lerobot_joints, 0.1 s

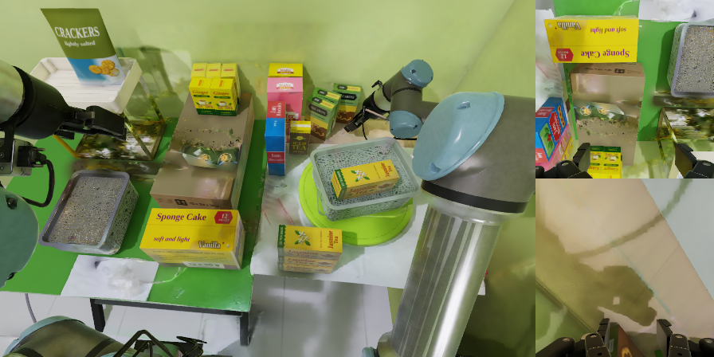R joints 81 -46 85 -142 -68 -57, 780 -196 19, 27 33 -90, -78 63 0, 51. L joints 72 -125 112 -103 -82 -16, 375 360 419, 45 0 -89, 0 100 0, 87. Camera 73 37 771, 53 6 -85, 5 -100 -4
{"right_j1.pos": 80.9, "right_j2.pos": -46.0, "right_j3.pos": 85.2, "right_j4.pos": -142.4, "right_j5.pos": -68.4, "right_j6.pos": -57.4, "right_grip.pos": 58, "left_j1.pos": 72.2, "left_j2.pos": -125.2, "left_j3.pos": 112.4, "left_j4.pos": -102.7, "left_j5.pos": -82.4, "left_j6.pos": -15.8, "left_grip.pos": 100}

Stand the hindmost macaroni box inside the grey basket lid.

{"right_j1.pos": 82.3, "right_j2.pos": -47.0, "right_j3.pos": 86.3, "right_j4.pos": -141.5, "right_j5.pos": -69.0, "right_j6.pos": -59.4, "right_grip.pos": 57, "left_j1.pos": 72.2, "left_j2.pos": -125.2, "left_j3.pos": 112.4, "left_j4.pos": -102.7, "left_j5.pos": -82.4, "left_j6.pos": -15.8, "left_grip.pos": 100}
